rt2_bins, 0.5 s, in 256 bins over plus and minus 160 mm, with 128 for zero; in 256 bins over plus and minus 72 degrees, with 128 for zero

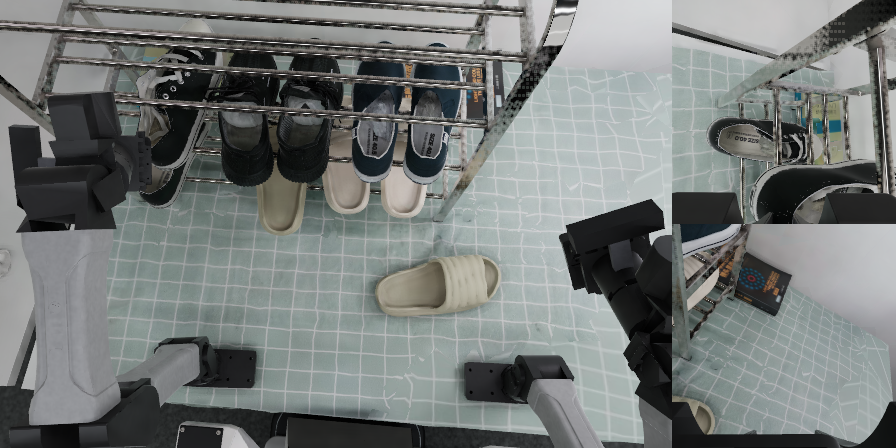R 204 -323 282, 81 -3 -59, 26 -88 40, 49. L 310 349 303, 53 39 -75, 83 -6 56, 15. Camera 23 48 915, 30 1 -96, 5 -100 0

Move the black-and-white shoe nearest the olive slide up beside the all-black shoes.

0 128 128 128 128 128 128 86 132 124 112 128 132 126 253
